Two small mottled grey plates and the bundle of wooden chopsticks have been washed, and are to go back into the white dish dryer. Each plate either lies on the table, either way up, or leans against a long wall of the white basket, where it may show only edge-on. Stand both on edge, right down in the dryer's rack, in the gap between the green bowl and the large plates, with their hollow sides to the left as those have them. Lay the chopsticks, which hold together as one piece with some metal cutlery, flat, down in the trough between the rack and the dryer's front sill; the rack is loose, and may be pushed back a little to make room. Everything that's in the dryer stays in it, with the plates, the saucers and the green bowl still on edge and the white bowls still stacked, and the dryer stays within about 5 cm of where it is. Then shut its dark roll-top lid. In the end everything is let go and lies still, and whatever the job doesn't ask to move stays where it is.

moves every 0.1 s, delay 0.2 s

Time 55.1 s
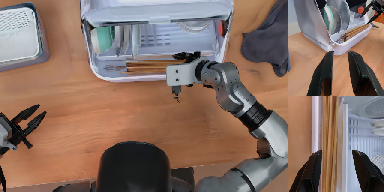C581 R513703306448574542496449586041e565668250 L431694275573510567568494427019e413665208

R489461510534502501500
R489459509535501501500
R490462507534502501500
R491463505534502501500
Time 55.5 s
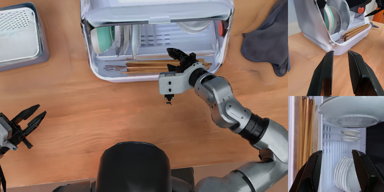C581 R508692309448554567496421561041e566670248 L431694275573510567568494427019e413665208

R491463504533501502500
R492463504533501502500
R492463503533501503500
R492464503533501504500
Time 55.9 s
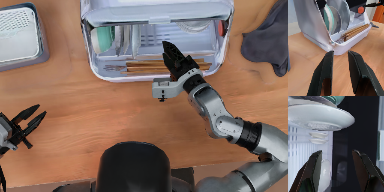C581 R505680311449524583497403526041e566672248 L431694275573510567568494427019e413665208

R493463503533501504500e492516503
R497476502522501503500e494513501
R500487501511501501500
R501493500505500500500
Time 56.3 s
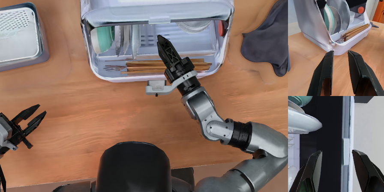C581 R502670312450493586500400492041e564675249 L431694275573510567568494427019e413665208

R500496499
R500496499
R500497500
R500498500
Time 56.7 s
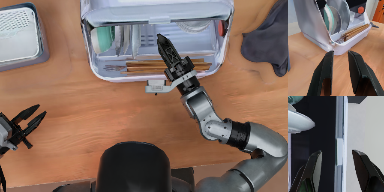C581 R502668312450490586500401489041e563677249 L431694275573510567568494427019e413665208

R500498500
hold
hold
hold
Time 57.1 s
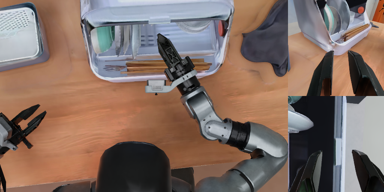C581 R502668312450489586500401488041e563677249 L431694275573510567568494427019e413665208

R500498507
R499496514
R499496519
R499497520
R499497521
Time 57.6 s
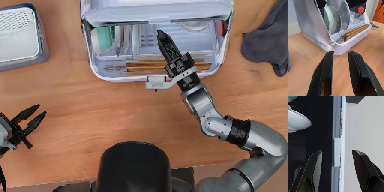C581 R502667316450489586499401487041e562676251 L431694275573510567568494427019e413665208

R499496521
R500497514499500500468
R501499507499500500468
R500499502499500501483
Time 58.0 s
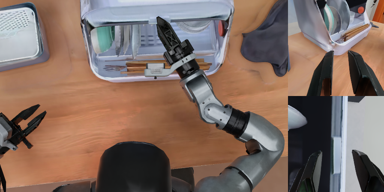C581 R502666322450489586499401487026e561675253 L431694275573510567568494427019e413665208

R500497501500500501493
R500497501500500501493
R500497501500500501493
R501499491505500501490
R502502480511500501490
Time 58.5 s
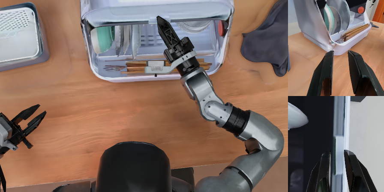C581 R502667323449490586499401488017e561676253 L431694275573510567568494427019e413665208

R502505471515501501490
R502508469515501500490
R502511470515500500490
R501513471515500501490
